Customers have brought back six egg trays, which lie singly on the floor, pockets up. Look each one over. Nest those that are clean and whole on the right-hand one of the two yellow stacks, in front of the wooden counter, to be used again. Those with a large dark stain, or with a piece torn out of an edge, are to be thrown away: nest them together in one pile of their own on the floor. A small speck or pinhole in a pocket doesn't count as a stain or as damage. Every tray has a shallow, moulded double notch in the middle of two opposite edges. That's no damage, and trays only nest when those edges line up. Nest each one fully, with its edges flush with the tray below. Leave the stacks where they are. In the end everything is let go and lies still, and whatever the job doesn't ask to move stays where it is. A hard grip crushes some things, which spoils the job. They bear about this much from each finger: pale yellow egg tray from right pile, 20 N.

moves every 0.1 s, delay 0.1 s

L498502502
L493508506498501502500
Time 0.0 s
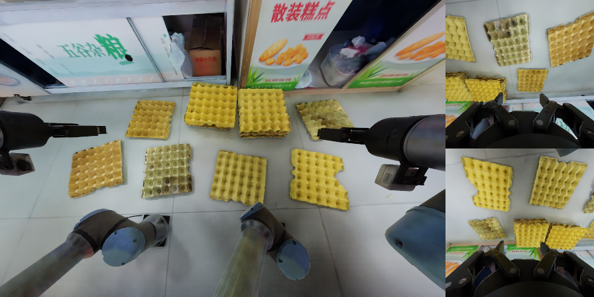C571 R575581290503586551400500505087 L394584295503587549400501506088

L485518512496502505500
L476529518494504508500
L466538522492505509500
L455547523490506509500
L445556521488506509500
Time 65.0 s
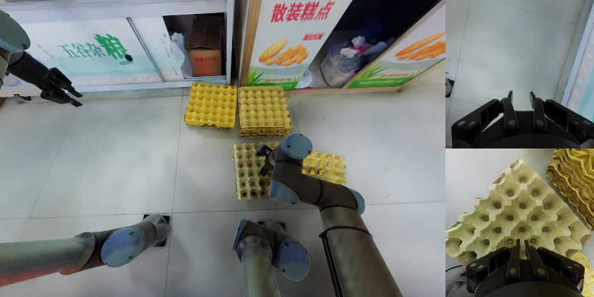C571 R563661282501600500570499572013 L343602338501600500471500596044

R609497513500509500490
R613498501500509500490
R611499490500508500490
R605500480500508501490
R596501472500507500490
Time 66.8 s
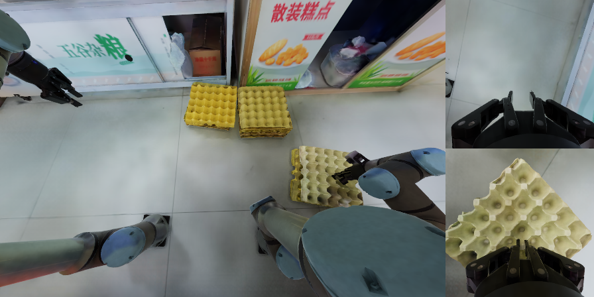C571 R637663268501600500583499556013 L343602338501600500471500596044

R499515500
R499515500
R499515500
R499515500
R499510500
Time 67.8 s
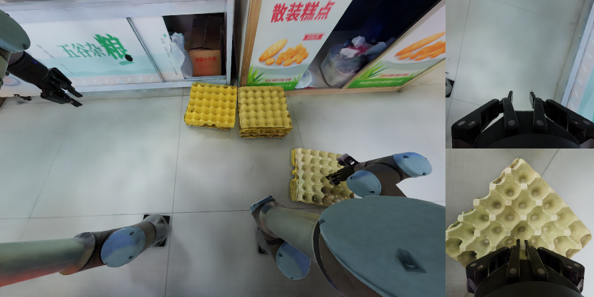C571 R637672268501600500583499556013 L343602338501600500471500596044

R499503500500500501530
R499502500500500501530
R500501500500500500521
R500495500500500500508
R500490500
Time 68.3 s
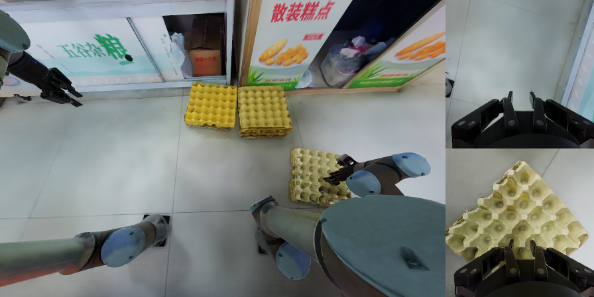C571 R637673268500600500583500556044 L343602338501600500471500596044

R500486500
R501485500
R501485500
R501485500
R500491500
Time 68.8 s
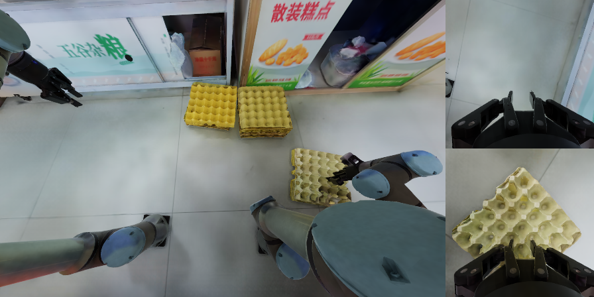C571 R637666268500600500583500556044 L343602338501600500471500596044

R500495500
hold
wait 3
R499491498
R494471493500502500500
R487446485
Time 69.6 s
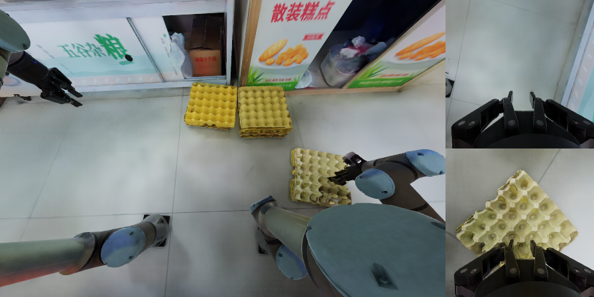C571 R635659266500600500583500556044 L343602338501600500471500596044

R478431479500504500500
R475433477500503499500
R479452483500503500500
R489477491
R497495498
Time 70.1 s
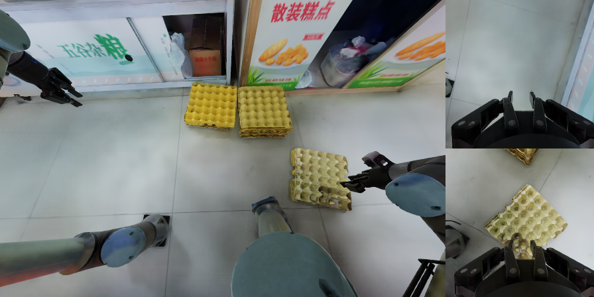C571 R627638259500600500585500552044 L343602338501600500471500596044

hold
hold
hold
hold
hold
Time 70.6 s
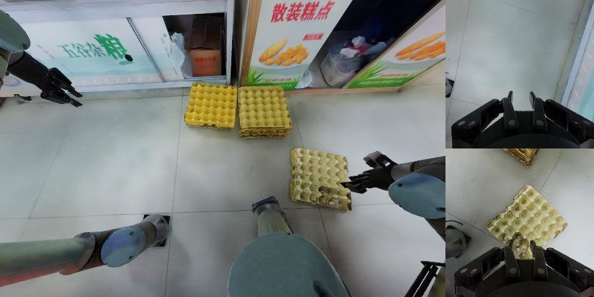C571 R627638259500600500585500552044 L343602338501600500471500596044

hold
hold
hold
hold
hold
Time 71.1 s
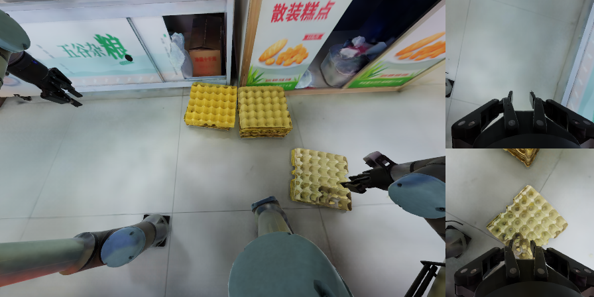C571 R627638259500600500585500552044 L343602338501600500471500596044

hold
hold
hold
hold
hold
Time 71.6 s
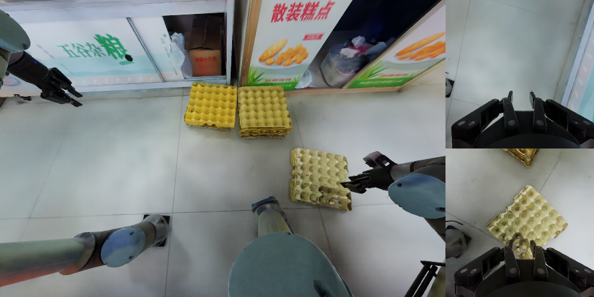C571 R627638259500600500585500552044 L343602338501600500471500596044

done
